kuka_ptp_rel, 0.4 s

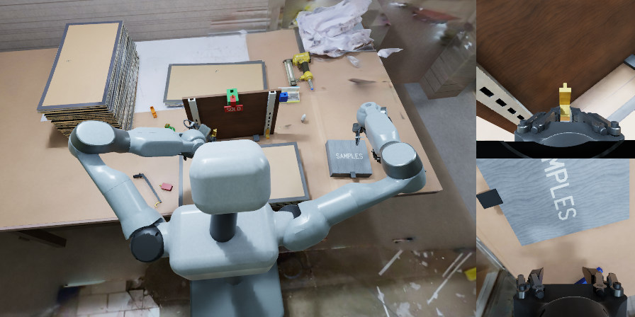R joints 88 27 -153 77 10 -22 -71, 354 -739 95, -19 -47 -86, 93 -38 1, 65. L joints 120 63 -75 -113 -126 16 -38, 531 33 111, 61 -22 -76, -56 -80 -21, 16. Camera -193 -37 1215, 47 -3 -88, -9 -100 -1

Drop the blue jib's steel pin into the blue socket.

R: PTP_REL {A1 -3.12, A2 -1.54, A3 2.40, A4 -2.21, A5 -2.99, A6 -0.86, A7 -0.11}
R: GRIP(65.7)
L: PTP_REL {A1 0.88, A2 -0.79, A3 -0.43, A4 -0.20, A5 -3.63, A6 -2.06, A7 -2.79}
L: GRIP(0.0)
